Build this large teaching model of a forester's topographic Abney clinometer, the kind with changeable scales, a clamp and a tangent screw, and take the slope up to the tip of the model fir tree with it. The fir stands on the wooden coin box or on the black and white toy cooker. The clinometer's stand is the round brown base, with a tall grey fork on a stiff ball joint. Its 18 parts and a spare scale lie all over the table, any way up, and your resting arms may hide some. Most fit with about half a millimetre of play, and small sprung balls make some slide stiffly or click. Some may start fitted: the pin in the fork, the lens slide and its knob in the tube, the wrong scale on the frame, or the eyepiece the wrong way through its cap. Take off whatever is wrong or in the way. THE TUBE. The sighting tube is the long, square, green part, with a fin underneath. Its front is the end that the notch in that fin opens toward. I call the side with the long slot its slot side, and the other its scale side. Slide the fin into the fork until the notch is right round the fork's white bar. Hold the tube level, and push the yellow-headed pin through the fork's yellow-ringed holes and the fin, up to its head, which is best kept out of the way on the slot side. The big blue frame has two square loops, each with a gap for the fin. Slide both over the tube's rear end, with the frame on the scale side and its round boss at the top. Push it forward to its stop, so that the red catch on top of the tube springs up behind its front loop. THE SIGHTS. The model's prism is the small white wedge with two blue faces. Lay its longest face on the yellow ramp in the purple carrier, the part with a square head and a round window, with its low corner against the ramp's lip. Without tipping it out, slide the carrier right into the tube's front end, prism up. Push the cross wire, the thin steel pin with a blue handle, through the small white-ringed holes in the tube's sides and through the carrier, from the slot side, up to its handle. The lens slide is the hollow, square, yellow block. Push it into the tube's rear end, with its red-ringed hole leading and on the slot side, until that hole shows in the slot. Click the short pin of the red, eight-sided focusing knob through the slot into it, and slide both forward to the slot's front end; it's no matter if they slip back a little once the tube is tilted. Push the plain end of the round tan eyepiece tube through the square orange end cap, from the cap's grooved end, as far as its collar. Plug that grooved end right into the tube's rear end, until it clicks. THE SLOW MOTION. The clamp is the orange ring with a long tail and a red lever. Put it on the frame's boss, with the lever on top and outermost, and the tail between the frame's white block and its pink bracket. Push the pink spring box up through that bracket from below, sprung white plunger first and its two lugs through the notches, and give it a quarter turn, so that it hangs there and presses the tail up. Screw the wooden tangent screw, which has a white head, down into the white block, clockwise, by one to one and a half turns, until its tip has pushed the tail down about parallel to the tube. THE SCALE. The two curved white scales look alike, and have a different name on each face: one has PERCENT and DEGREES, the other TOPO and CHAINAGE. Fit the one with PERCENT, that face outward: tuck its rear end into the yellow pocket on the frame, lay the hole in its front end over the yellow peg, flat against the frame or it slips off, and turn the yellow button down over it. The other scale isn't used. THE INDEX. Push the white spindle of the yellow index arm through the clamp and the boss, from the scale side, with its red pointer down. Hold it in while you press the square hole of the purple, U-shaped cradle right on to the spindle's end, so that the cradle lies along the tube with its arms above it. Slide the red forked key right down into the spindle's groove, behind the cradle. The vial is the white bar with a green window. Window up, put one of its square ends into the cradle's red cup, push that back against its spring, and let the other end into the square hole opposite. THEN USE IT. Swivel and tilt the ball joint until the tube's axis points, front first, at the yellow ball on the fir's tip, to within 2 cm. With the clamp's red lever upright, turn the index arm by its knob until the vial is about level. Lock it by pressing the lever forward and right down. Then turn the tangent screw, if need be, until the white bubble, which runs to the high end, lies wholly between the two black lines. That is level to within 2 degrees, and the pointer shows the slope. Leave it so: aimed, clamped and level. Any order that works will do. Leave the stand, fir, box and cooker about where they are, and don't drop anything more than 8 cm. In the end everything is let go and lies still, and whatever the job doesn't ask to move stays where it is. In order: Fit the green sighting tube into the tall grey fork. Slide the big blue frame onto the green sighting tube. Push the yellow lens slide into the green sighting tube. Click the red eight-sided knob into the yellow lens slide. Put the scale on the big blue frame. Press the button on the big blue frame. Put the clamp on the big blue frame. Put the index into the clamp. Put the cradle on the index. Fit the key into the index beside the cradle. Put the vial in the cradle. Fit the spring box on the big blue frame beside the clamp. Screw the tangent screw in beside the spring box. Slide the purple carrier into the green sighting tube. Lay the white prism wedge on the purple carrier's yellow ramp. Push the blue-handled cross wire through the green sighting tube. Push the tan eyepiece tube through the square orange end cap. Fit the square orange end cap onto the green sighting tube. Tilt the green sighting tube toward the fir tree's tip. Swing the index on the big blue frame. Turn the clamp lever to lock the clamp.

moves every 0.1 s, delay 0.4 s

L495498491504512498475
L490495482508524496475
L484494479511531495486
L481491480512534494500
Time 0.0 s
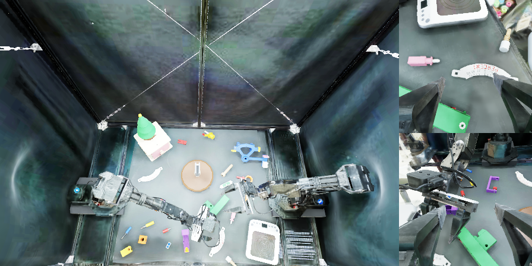C564 R529751291406524476479513597063 L527790265574562474469498405063

L477490485512534494500
L474490489512534494500
L471491493512534494500
L468493495512535495500
